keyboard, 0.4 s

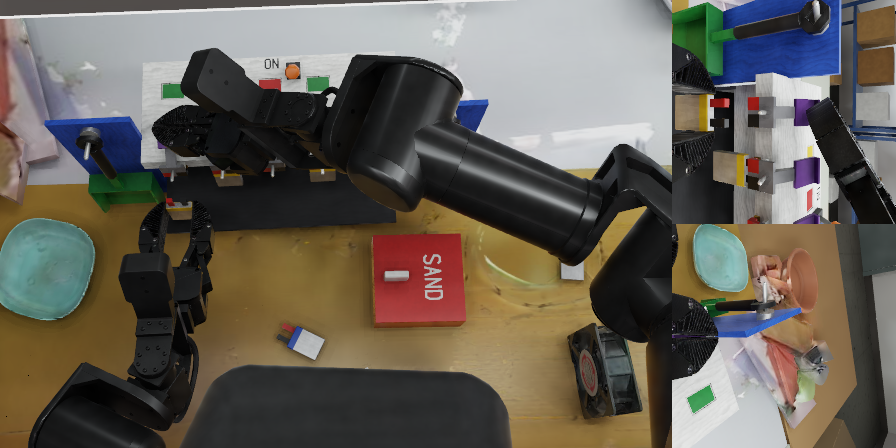R -204 843 355, -79 56 24, 30 0 96, 0. L -200 933 277, -4 42 91, 100 0 5, 33. Camera 1104, 0 96 27, 100 0 0

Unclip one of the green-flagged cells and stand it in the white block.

R> d1 r7 s2 L> r12 s4 x33
